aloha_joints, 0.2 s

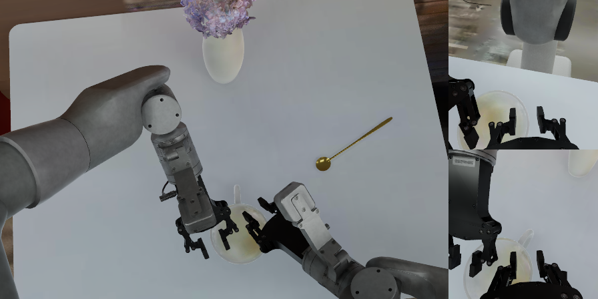R joints 4 61 -63 -134 54 16 -33, 285 -48 86, 61 52 -59, 59 -80 -10, 28. L joints -84 13 127 -68 -52 -43 -78, 241 31 80, -76 -24 -60, -28 96 -2, 30. Camera 165 22 1010, 24 -3 -97, -11 -99 0
[-1.472, 0.226, 2.220, -1.195, -0.900, -0.744, -1.365, 0.42, 0.078, 1.071, -1.092, -2.347, 0.935, 0.279, -0.574, 0.40]

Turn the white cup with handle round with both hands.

[-1.442, 0.187, 2.262, -1.141, -0.903, -0.782, -1.334, 0.42, 0.069, 1.051, -1.111, -2.289, 0.905, 0.249, -0.548, 0.42]
